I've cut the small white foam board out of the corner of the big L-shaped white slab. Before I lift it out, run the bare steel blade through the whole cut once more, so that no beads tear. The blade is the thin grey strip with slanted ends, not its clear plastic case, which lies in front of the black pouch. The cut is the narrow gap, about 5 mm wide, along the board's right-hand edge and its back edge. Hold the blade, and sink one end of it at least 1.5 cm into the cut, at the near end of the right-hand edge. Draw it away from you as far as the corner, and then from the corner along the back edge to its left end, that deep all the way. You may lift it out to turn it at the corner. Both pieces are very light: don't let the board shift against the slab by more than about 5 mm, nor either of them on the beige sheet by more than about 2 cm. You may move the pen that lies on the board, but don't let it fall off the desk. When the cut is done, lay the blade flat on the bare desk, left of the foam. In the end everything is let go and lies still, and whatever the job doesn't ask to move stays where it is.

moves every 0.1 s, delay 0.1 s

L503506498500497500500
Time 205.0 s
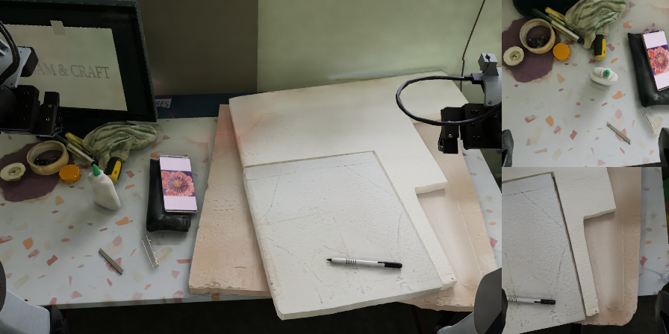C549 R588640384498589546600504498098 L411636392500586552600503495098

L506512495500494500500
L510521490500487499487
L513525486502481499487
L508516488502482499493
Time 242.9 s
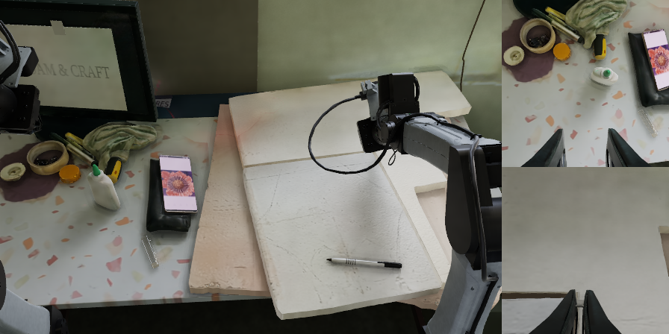C549 R567684438503570571597480516008 L411636392500586551600503495030

R490500499500497502493
R493500499
R496501499
R497500499
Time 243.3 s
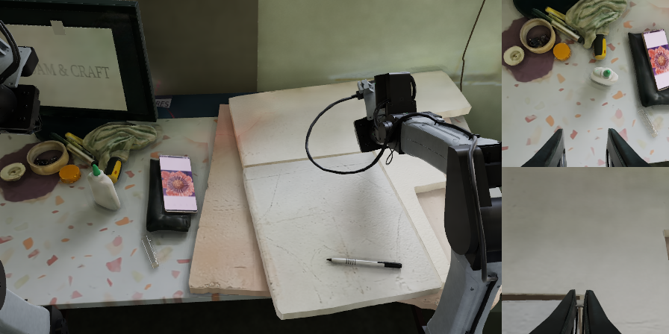C549 R566683438502570571596480517008 L411636392500586551600503495030

R497500499
R498500500
hold
hold
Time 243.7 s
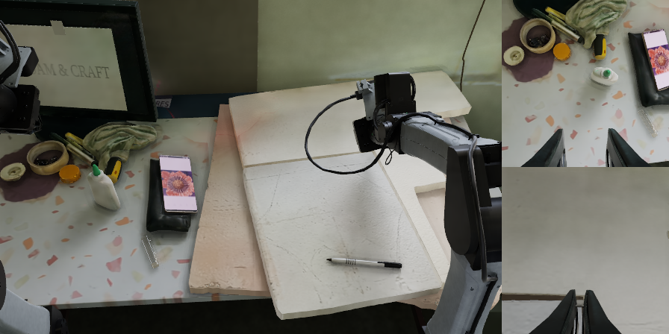C549 R565683438501570571596481518008 L411636392500586551600503495030

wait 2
R500503501499500500493
R499506502
R499507502498501499493
R498508502
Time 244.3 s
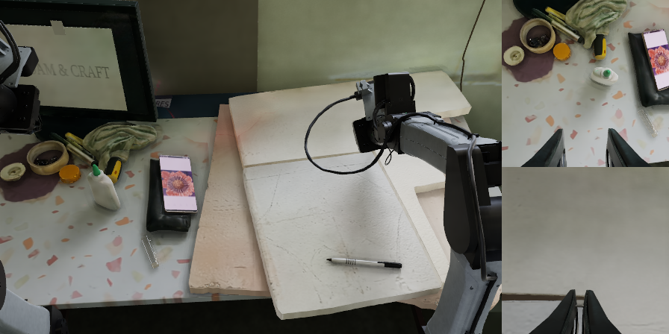C549 R565684438501571571596481518008 L411636392500586551600503495030

R498507503498501499493
R500506503
R501505502
R501503501
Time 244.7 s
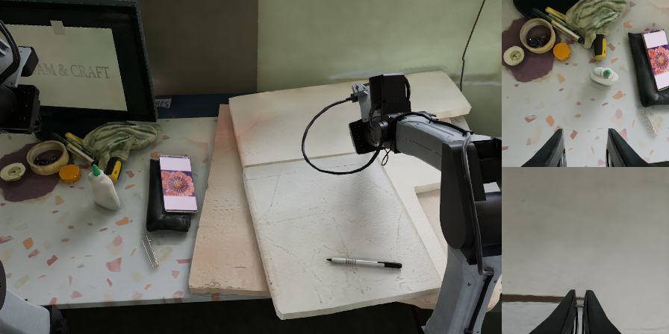C549 R563687439500572569596481520008 L411636392500586551600503495030

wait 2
R502500501
R502500501
R502500501
R502500500
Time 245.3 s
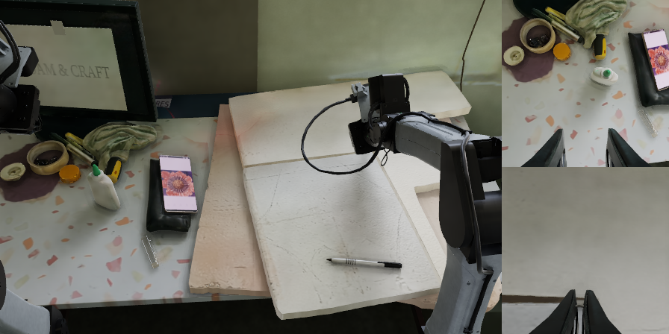C549 R563687439500572569596481520008 L411636392500586551600503495030

R502500500
hold
hold
hold
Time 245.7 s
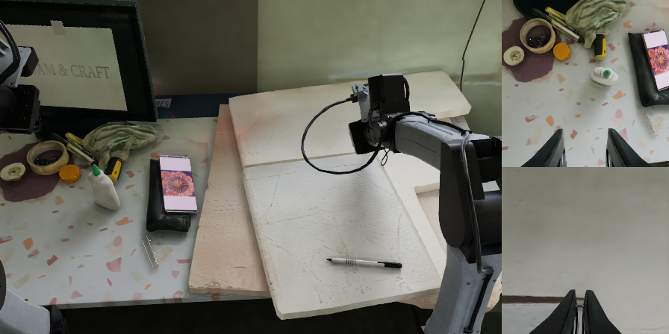C549 R564687439501573569596481519008 L411636392500586551600503495030

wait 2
R500502500
R500504500499500500493
R500506500
R500507501
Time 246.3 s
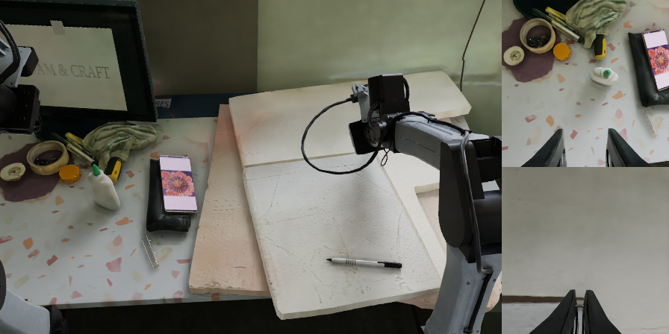C549 R564688439501573568596481519008 L411636392500586551600503495030

R500507501498500500493
R500506501
R499505501
R498504500499501500493
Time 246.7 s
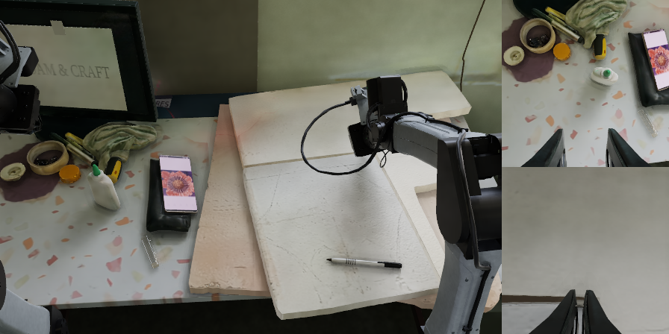C549 R564690439502574567596481519008 L411636392500586551600503495030

R496503499
R494502499
R494501499
R494501499
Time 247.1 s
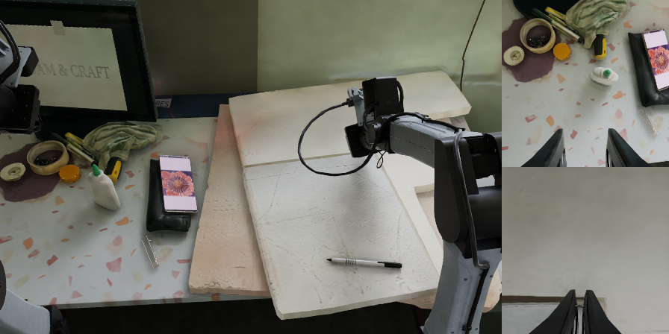C549 R562691439502575567596481519008 L411636392500586551600503495030

R494501498
R494501498
R494501498
R495501498
